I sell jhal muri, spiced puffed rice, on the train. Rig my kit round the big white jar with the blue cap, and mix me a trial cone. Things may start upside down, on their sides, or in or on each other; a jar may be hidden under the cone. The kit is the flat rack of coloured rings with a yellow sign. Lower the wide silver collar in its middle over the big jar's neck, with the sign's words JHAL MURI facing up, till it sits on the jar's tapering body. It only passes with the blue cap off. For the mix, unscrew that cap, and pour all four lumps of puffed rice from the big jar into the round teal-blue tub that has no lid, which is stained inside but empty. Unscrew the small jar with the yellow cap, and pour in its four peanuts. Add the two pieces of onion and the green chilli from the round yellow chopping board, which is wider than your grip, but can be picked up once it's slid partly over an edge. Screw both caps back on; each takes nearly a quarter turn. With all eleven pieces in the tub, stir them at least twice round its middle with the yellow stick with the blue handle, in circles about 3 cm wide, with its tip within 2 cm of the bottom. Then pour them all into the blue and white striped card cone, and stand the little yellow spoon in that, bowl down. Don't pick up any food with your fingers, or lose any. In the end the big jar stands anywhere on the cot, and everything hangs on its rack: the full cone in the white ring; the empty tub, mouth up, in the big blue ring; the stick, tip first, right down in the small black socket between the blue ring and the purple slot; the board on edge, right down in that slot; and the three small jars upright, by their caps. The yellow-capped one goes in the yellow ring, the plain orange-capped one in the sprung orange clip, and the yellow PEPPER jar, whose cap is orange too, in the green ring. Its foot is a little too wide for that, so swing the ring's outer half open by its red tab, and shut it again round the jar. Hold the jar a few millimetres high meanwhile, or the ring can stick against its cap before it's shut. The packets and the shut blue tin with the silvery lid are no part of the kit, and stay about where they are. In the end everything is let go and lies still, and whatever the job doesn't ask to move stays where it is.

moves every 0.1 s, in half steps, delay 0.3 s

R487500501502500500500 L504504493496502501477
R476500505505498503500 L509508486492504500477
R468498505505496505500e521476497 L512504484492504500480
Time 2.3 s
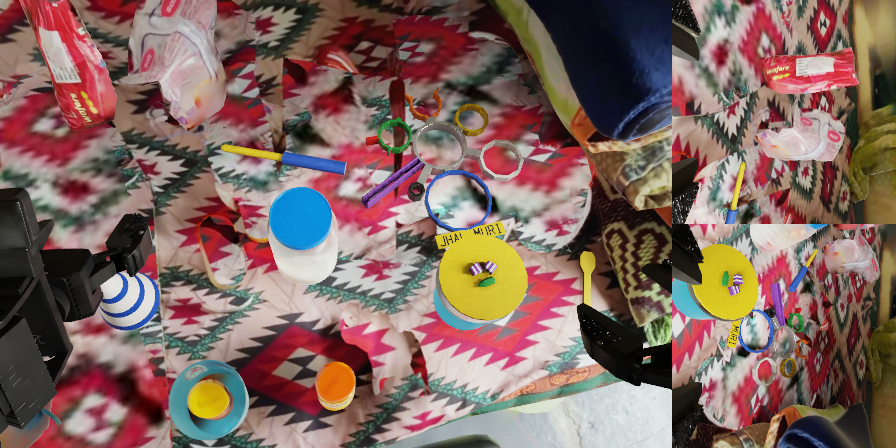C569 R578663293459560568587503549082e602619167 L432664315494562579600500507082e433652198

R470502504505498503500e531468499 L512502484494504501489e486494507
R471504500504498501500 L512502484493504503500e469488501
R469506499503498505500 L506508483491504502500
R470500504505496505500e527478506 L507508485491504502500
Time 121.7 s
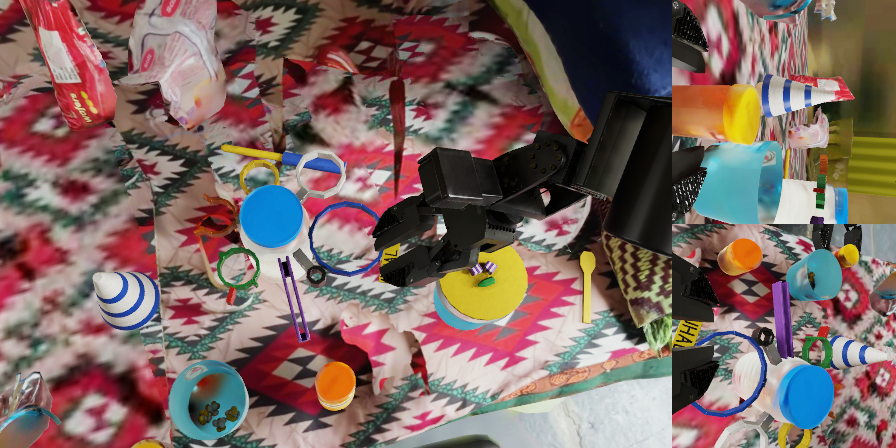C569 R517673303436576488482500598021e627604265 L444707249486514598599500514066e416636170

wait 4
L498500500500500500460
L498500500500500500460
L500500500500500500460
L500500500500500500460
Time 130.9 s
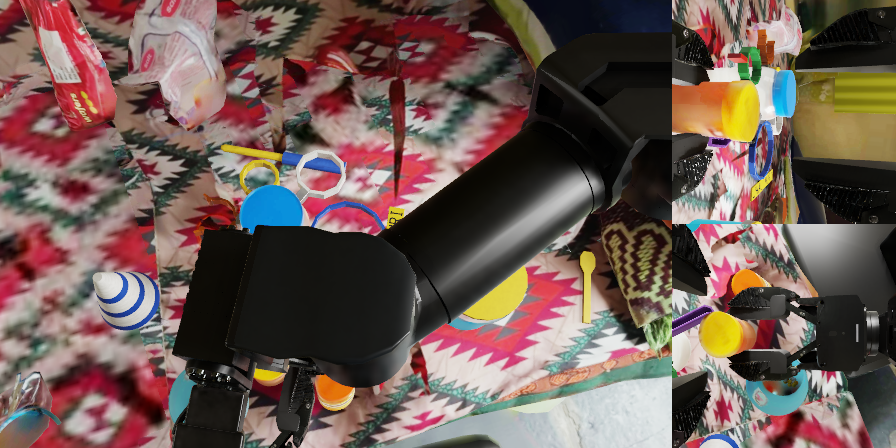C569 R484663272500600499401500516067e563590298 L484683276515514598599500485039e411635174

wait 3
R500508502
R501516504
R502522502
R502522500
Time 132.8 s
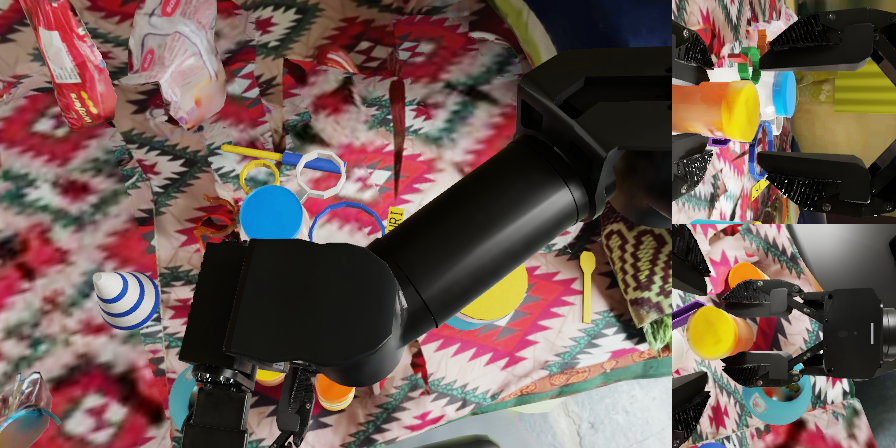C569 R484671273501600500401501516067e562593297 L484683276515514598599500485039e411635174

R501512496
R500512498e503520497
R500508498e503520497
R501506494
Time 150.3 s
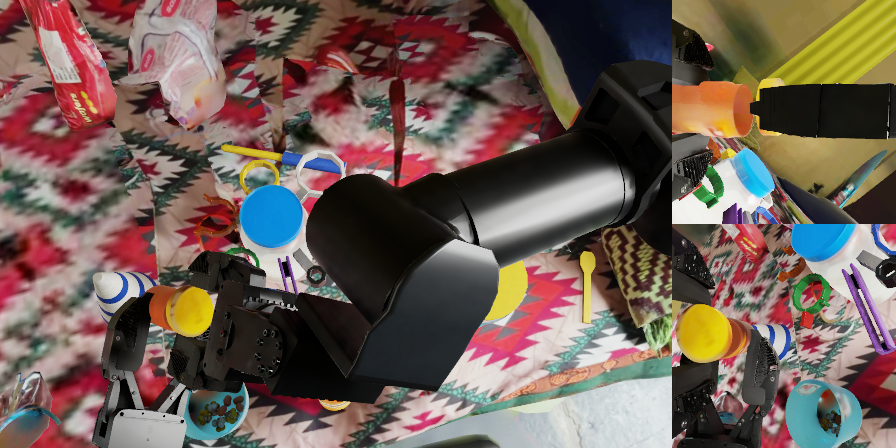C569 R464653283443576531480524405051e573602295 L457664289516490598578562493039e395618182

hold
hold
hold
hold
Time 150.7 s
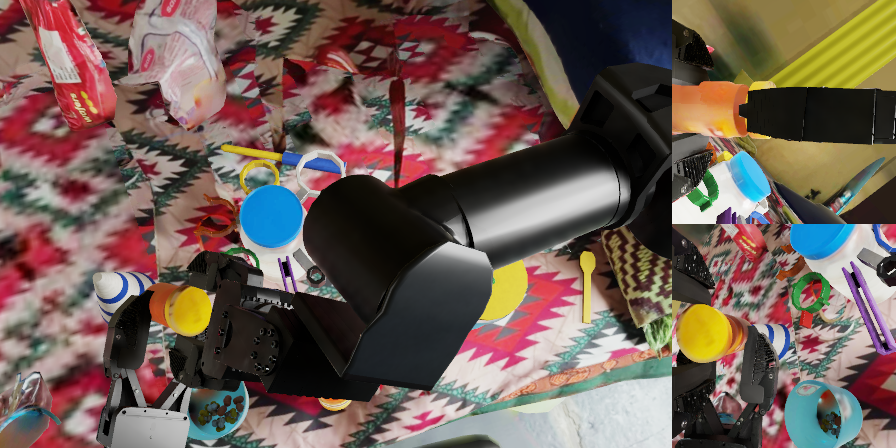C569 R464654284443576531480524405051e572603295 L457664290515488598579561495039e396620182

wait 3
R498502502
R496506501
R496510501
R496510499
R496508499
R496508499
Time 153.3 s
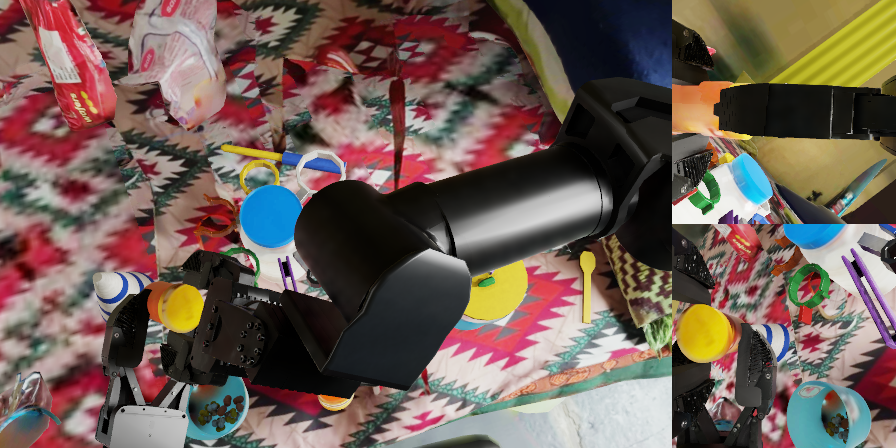C569 R461658285443576532472518406051e571607293 L456664290514489598579561496039e396620182

R500502498469540518490 L504498499
R500502498467540517490 L504498499
R500502498467542517490 L504498499
R500502498467542517490 L504498499
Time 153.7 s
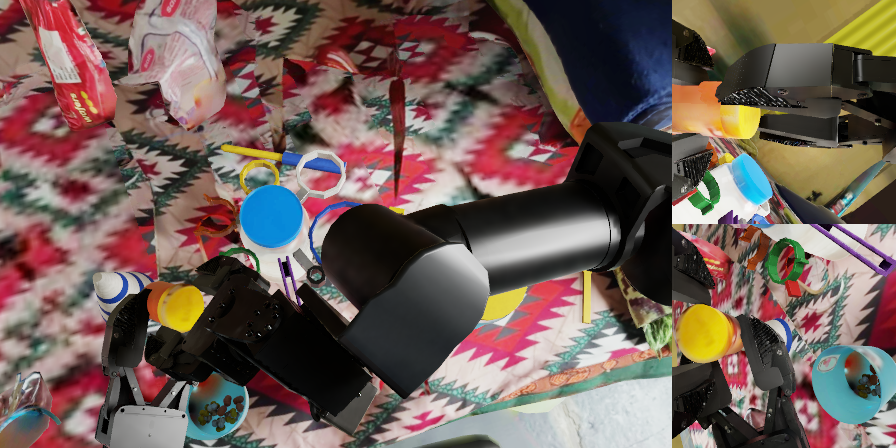C569 R461658285443575532442491419051e577618288 L456664290514488598579561496039e396620182

R500502498467540517490 L504498499
R500502498467540517490 L504498499
R500502498467540517490e498558446
R498504498467540517490e494558443
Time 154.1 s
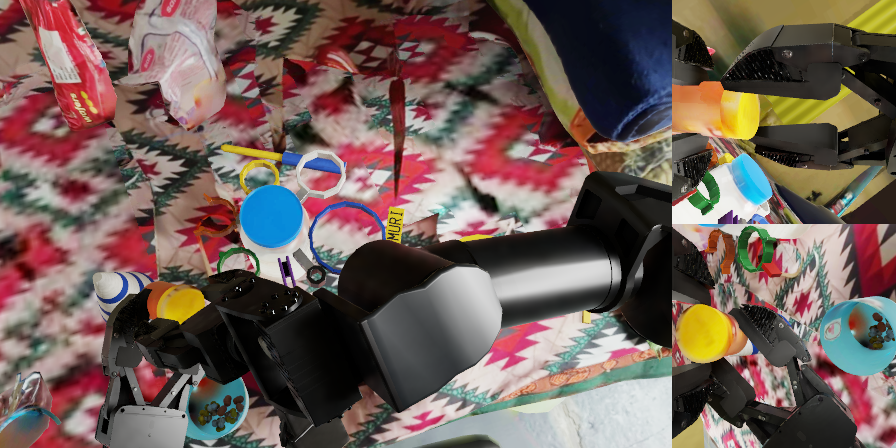C569 R461658285443576532426469441051e579627282 L456664290514488598579561496039e396620182

R498504498467542517490
R500502498467542517490
R500502498467540517490
R498502498467540517490
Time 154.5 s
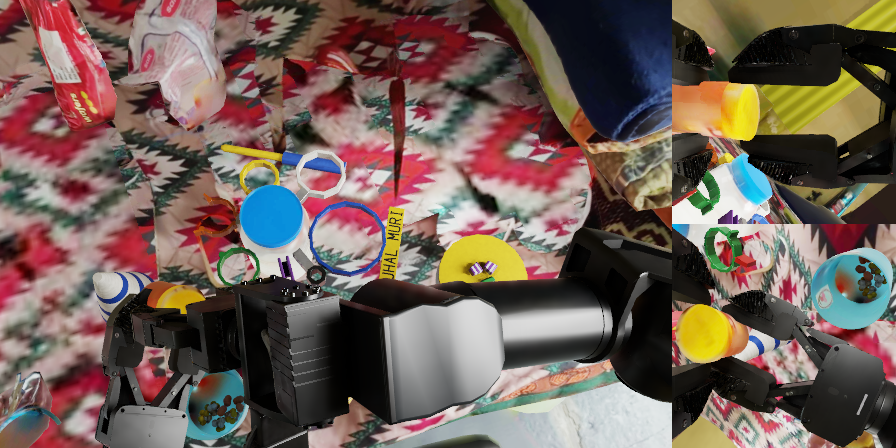C569 R461658285444576532417448477051e578638270 L456664290514488598579561496039e396620182

R498502498467542517490
R498502498481524512490
R498502498493508505490
hold
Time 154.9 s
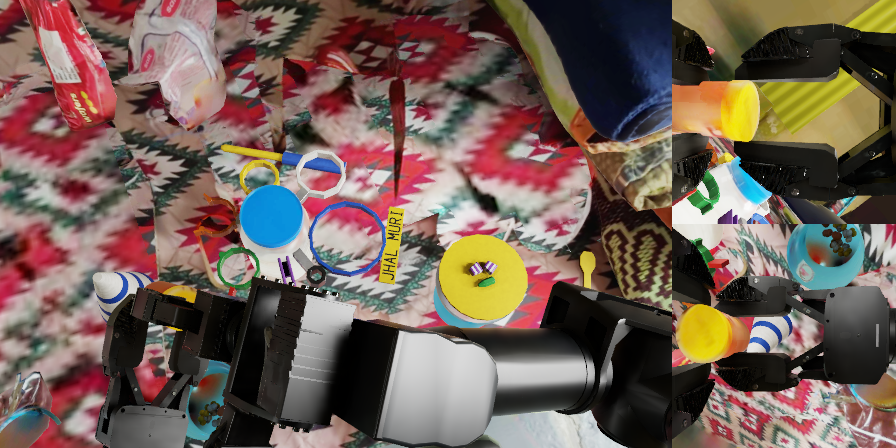C569 R461658285444576532422439509051e576645262 L457664290514488598579561496039e396620182

Re502496509
Re502496509
hold
hold
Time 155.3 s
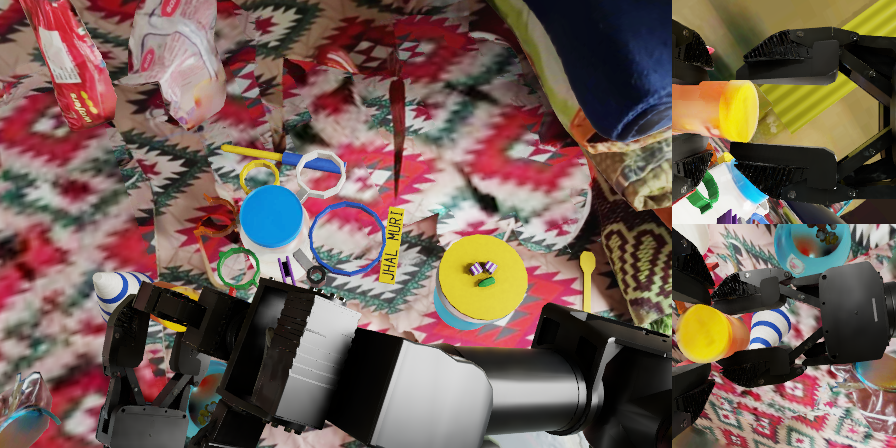C569 R461658285444576532424437518051e574647258 L457664290515488598579561495040e396620182

hold
L500500498500500500523
L500500498500500500523
L500500498500500500520
L492510500498498502510
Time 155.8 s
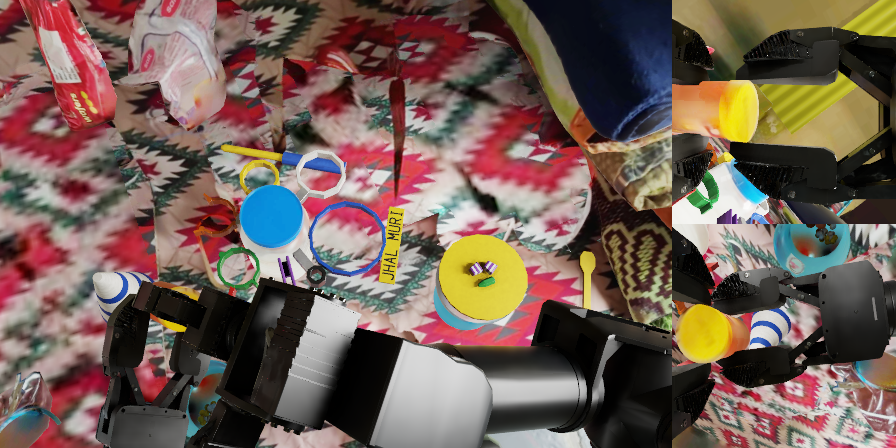C569 R461658285444576532425437518051e574647259 L457664290515488598579561496040e396620182

L492510500
L494510501
L494510501
L494510501
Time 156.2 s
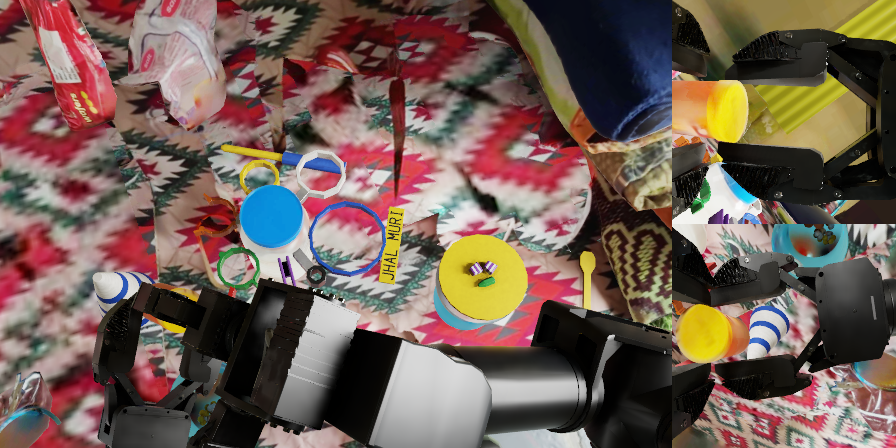C569 R461659285444576531425437518051e574647259 L458662290515487598580560495061e396620182

L494508501
L494508501
L496506501
L496506501
L496506501
L498504500
hold
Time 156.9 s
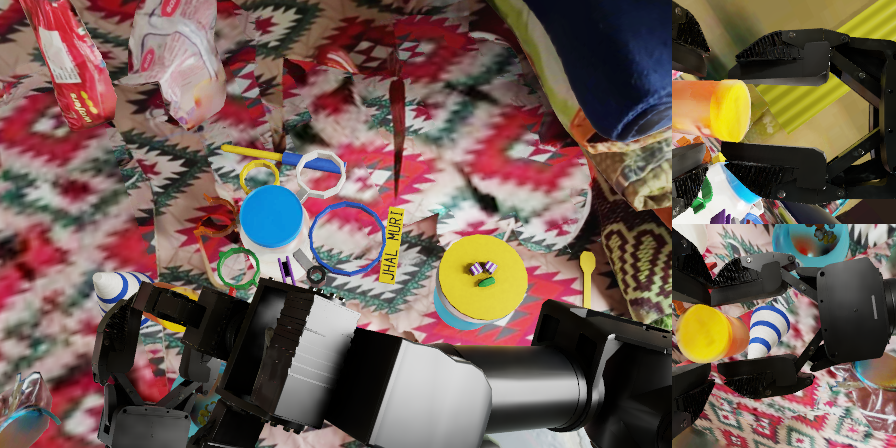C569 R461659285444576531425437518051e574647259 L457663290515487598580560496061e396620182

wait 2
R499500512500498500490 L498502498
R499500524500496498490 L497502495
R500500535 L497502493
R500498535500498498490 L498502491
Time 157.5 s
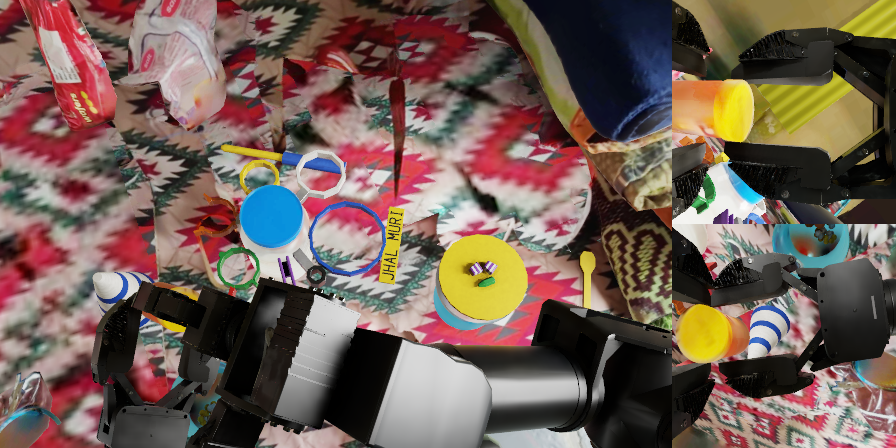C569 R461659285443576530425437518051e575646260 L457663290515488598580560496061e396620182

R501500533e505478534 L500502492
R500498537501498496490e504476536 L500502490
R500500535 L500502490
R501500533501498496490 L500502490
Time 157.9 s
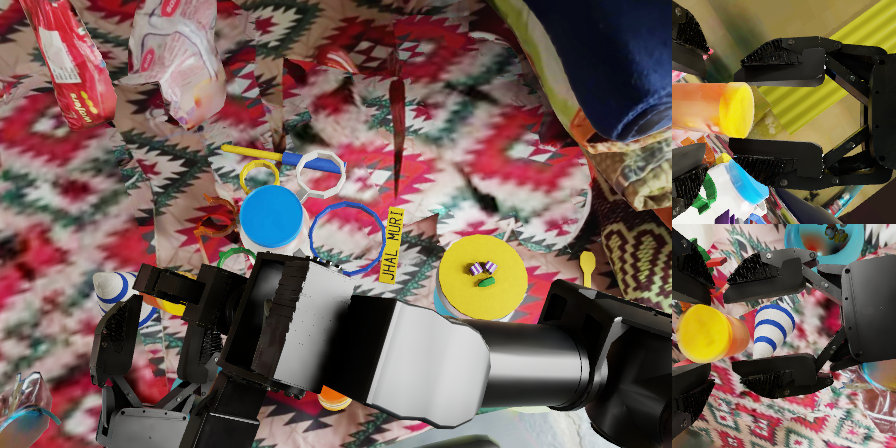C569 R461659291443577529424438517051e575644264 L457664290514488598580560496061e396620182

R501498533500498498490 L500500492
R501498533500498498490 L500500492
R501500533501496496490 L500500492
R501500533e500478527 L500502490
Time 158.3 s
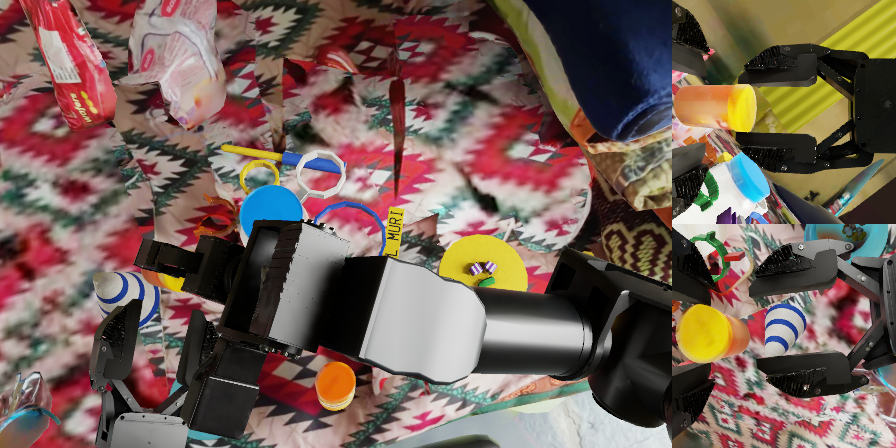C569 R461659297445578528422439515051e575640269 L457664289514488598580560496061e396619182

R500498535500498498490 L500502490
R501500533501498496490 L500502490
R501500533501498496490 L498502491
R501498533500496498490 L498502491
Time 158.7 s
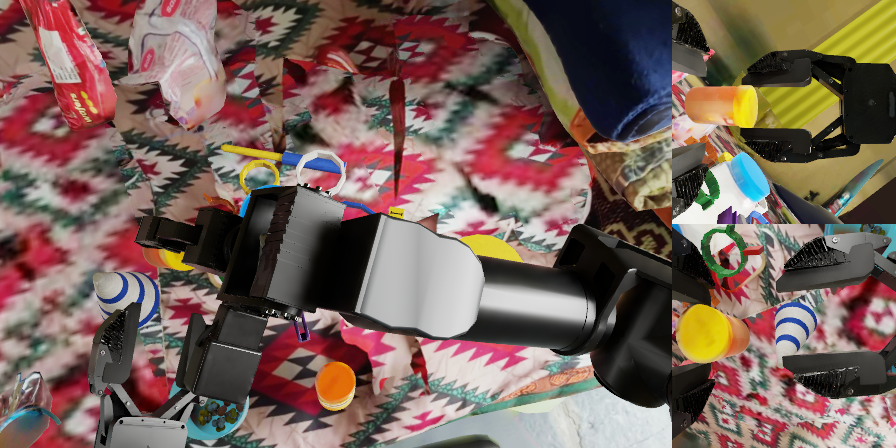C569 R460659303445579526421441514051e576637273 L457664287514488598580560496061e395619181

R501498533500496498490 L500502492
R504500536501498496490 L500502490
R503500533499498496490 L498502489
R503498533499496496490 L500502490
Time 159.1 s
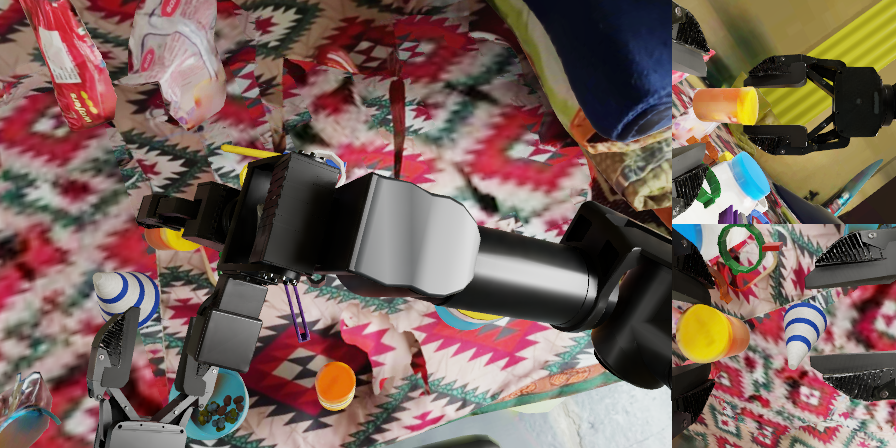C569 R460659309446581525419442511051e575633276 L456664286514488598580560496061e395618181

R501498533 L500502492
R503498531500496498490 L500502492
R506500530501496496490e501474521 L498500491
R507498534501496496490 L498502489
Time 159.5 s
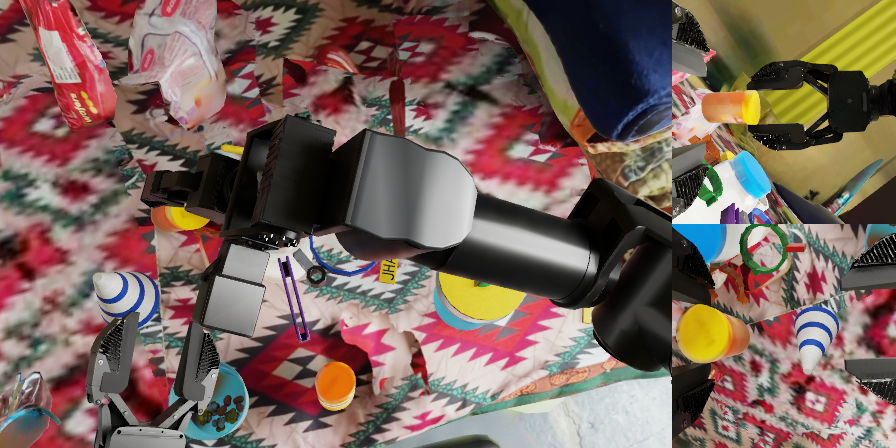C569 R461659316448582523417445510051e575630280 L456664285514488598580560496061e395618181

R507498532501496494490 L500502490
R507502530499496494490 L500502490
R507500530499496496490 L500502492
R506500528500496498490 L500500492
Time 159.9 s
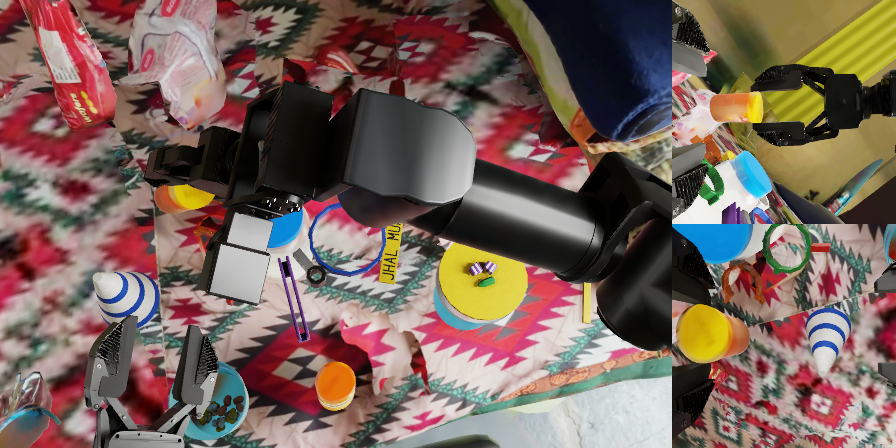C569 R462659321449583521416447507051e575625283 L456664284514488598580560496061e395617180

R511498525501494496490 L500500492
R517500524499494494490 L500502490
R521500527499494494490 L500502490
R521500527499494494490 L498502489
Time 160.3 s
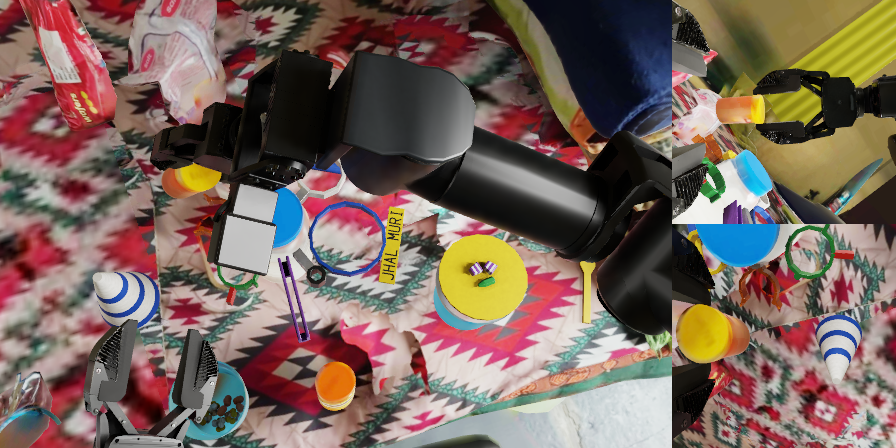C569 R463659326451585519414449504051e574622286 L456664283514488598580560496061e395617180

R521500527499494494490 L498502489
R519500527499494494490 L500502490
R524502520499492494490 L500502490
R526502512499492494490 L498502489
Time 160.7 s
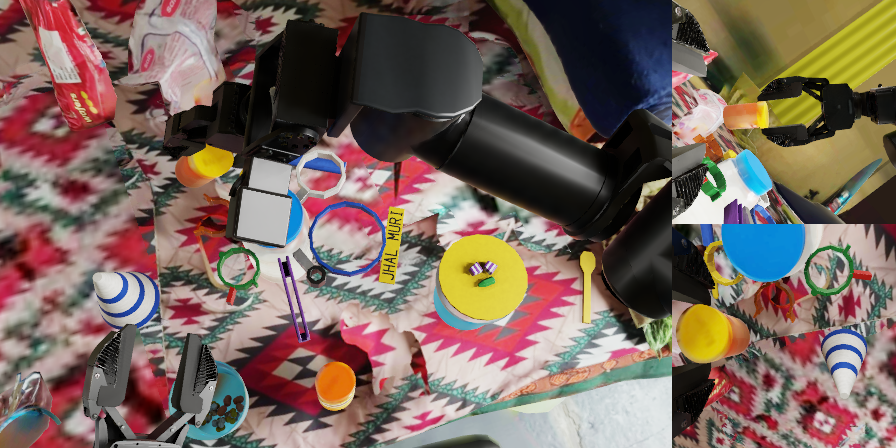C569 R467659331453587516412453501051e575618288 L456664282514488598580560496061e395616180

R527504508499494494490 L498502489
R523504505499494494490 L500502492
R521504505499494494490 L500502492
R520502504499494494490 L500502492
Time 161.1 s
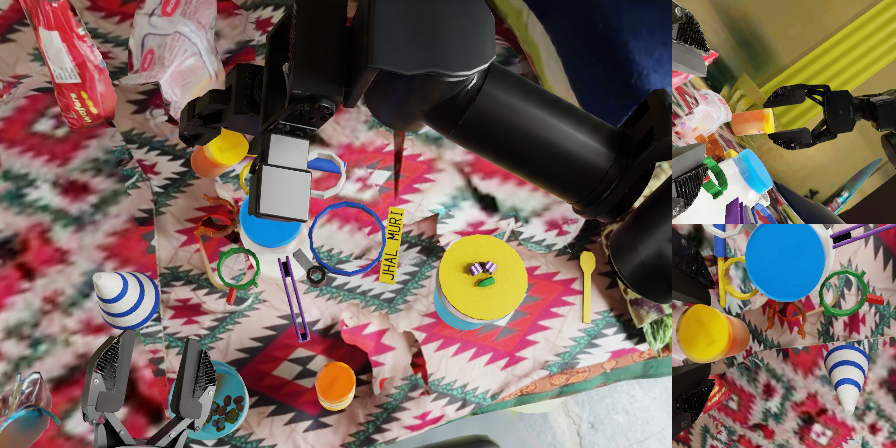C569 R472659334456589513410456496051e575614290 L455664280514488598580560496061e394616180

R520502504499496496490 L500502492
R518504504499496496490 L500502492
R512504503 L499500494
R508504502 L499502494
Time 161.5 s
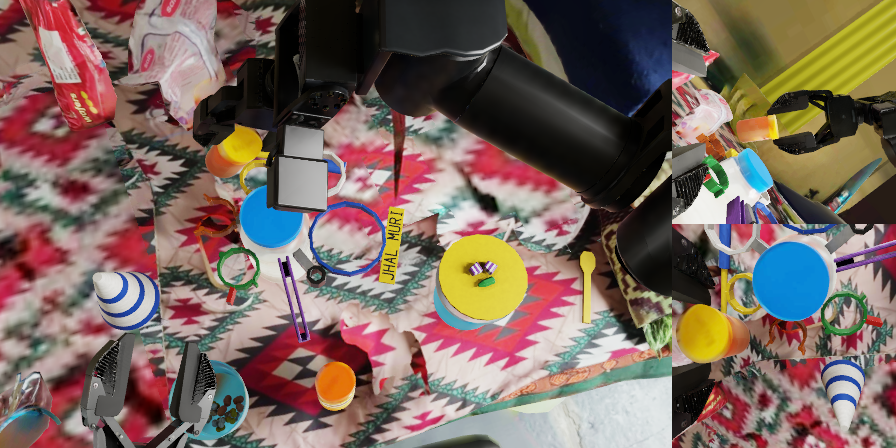C569 R475659334458590511409459493051e576613291 L455665280514488598580560496061e394616179

R511506498 L499500494
R511508496500498498490 L499502494
R509508496498496498490 L499502494
R507508495 L499502494
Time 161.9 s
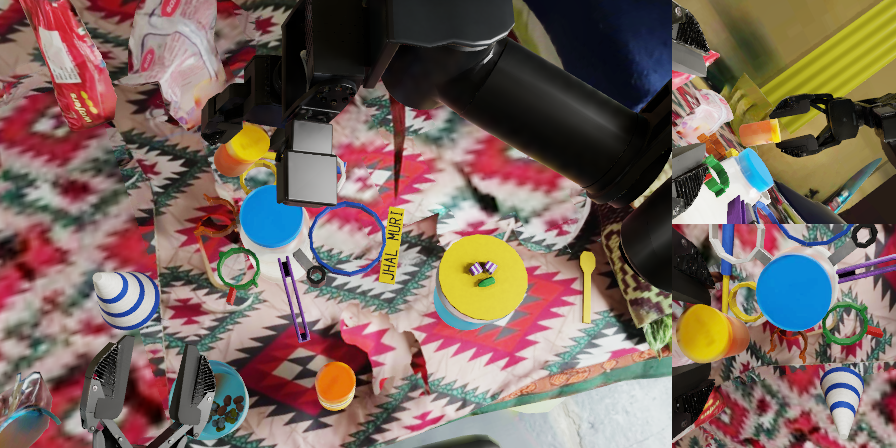C569 R477660335460591511409460492051e576612291 L455665279514488598580560496061e394615179

R511508498500498498490 L499500494
R509508498501496496490 L499500494
R509508496 L500502492
R509506498 L500502492
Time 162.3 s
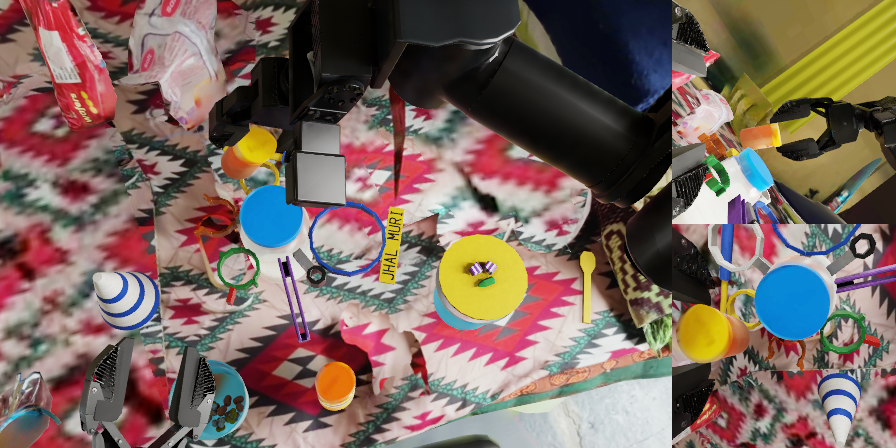C569 R479661335460591510408461491051e578612291 L455665278514488598580560496061e394615179

R509506498498498498490 L499502494
R509508496 L499500494
R511508498498498498490 L499500494
R507506497 L501502494
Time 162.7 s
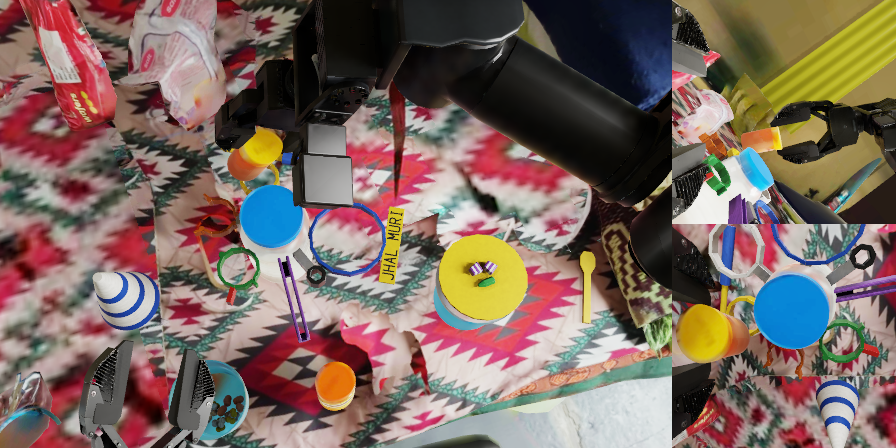C569 R481662334462592509408463490051e578612291 L455665278514488598580560496061e394615179

R504504499 L501500496
L501500496
hold
hold
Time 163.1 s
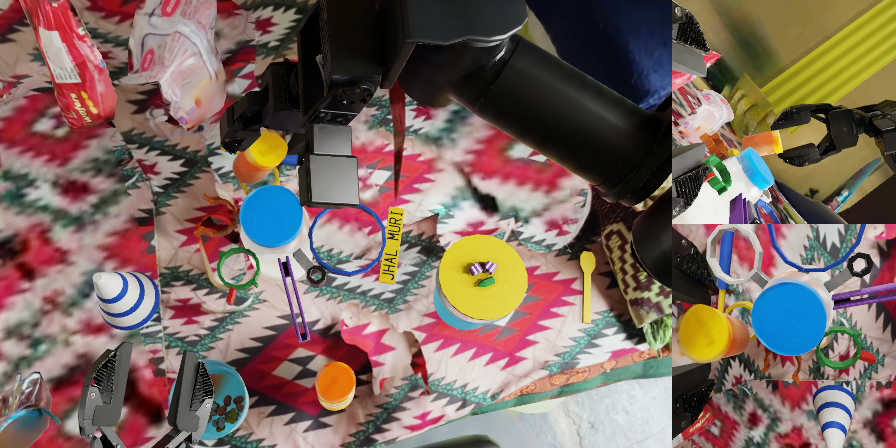C569 R482663334462592508408463489051e579612291 L455665277515488598580560496061e394615179

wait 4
R500504498
R500508498
R500512500
R498512500
R498512498500498500490
R497510497
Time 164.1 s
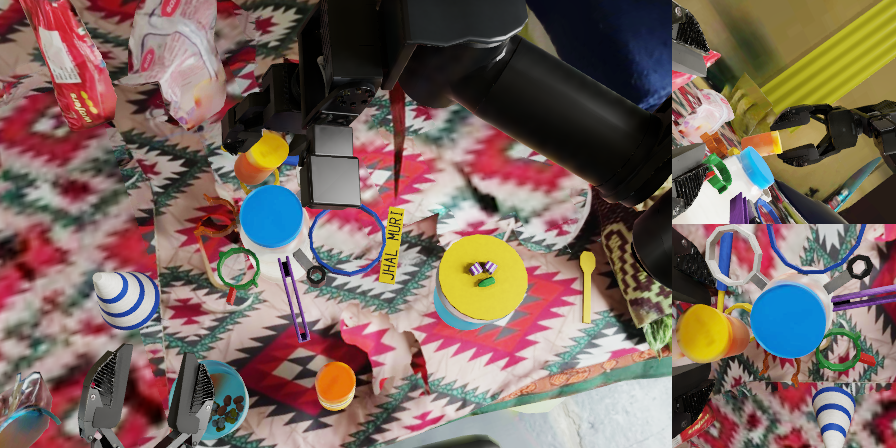C569 R483664334463592508408464489051e579612291 L455665277515488598580560496061e394615179

R498510498
R498510498
R501510496
R505508497
